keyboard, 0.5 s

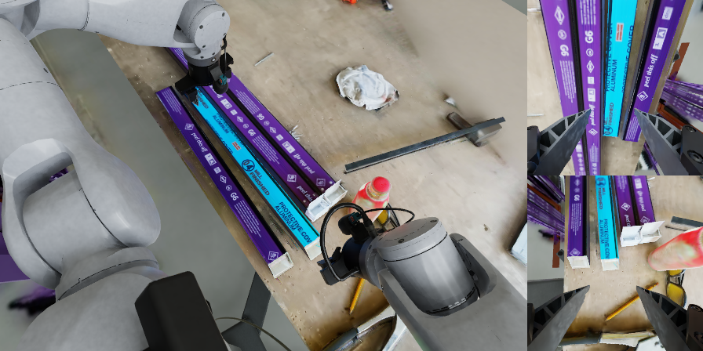R 144 619 171, -15 93 33, 87 -3 49, 68. L -139 627 565, -7 99 15, -76 4 -64, 64. Camera 735, 0 88 48, 100 0 0

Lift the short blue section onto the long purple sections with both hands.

R> a37 f38 w52 k2 q4 x4 L> a14 f37 w12 i1 e3 j2 x2
